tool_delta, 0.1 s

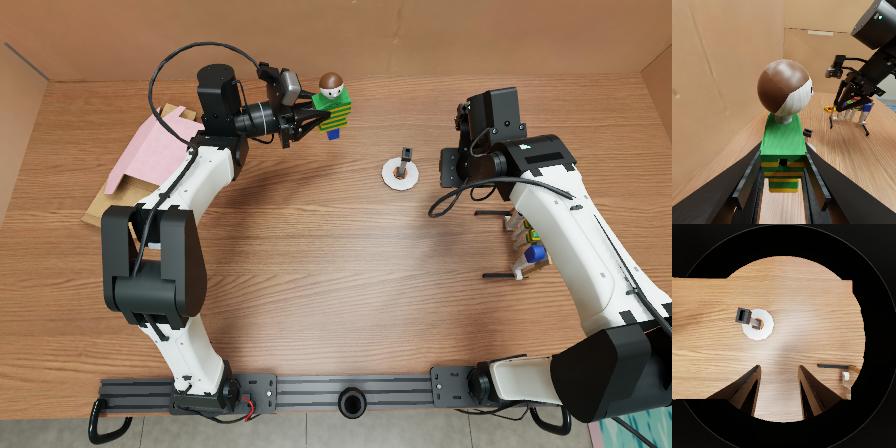R 224 615 338, -2 89 45, 100 2 2, 43. L -27 558 435, 95 10 30, 31 0 -95, 34. Camera 784, 0 94 35, 100 0 0

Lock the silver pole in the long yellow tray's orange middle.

R519482510497498503500 L503501496500500500490
